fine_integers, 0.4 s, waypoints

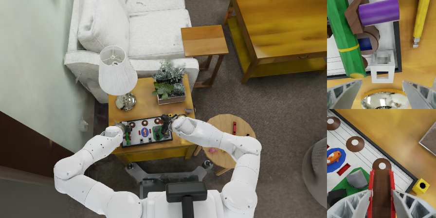R 487 22 124, 42 33 -85, 71 -70 8, 30. L 507 296 84, 50 -3 -87, 9 100 1, 50. Camera 17 59 1433, 40 -2 -92, -7 -100 -1
48715,2247,12431,-26549,-11502,-8059,2961,50706,29600,8421,1158,26178,-171,4950

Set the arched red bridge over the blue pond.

47958,11101,11475,-22743,-16772,-7350,1922,50560,29624,8435,1144,26198,-216,5007
